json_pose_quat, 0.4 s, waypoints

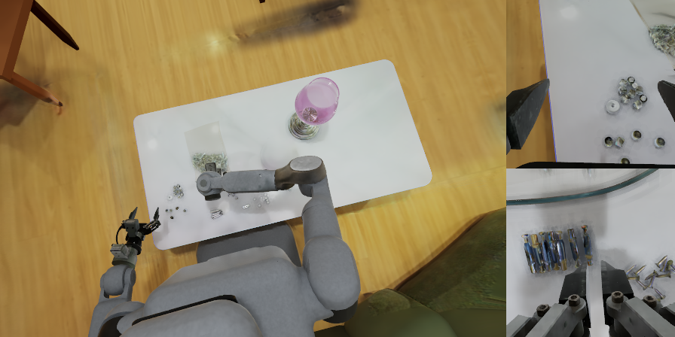R 314 37 36, 0 0 -100, -4 -100 0, 13. L 294 335 183, 78 -20 -59, -24 -97 2, 88. Camera 193 -97 1232, 15 -3 -99, -23 -97 0
{"right": {"position": [0.314, 0.037, 0.036], "rotation": [0.002, -1.000, 0.019, -0.002], "gripper": 0.013}, "left": {"position": [0.294, 0.335, 0.183], "rotation": [0.063, 0.886, -0.102, 0.447], "gripper": 0.088}}

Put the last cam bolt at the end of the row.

{"right": {"position": [0.336, -0.045, 0.044], "rotation": [0.002, -0.967, 0.253, 0.000], "gripper": 0.018}}
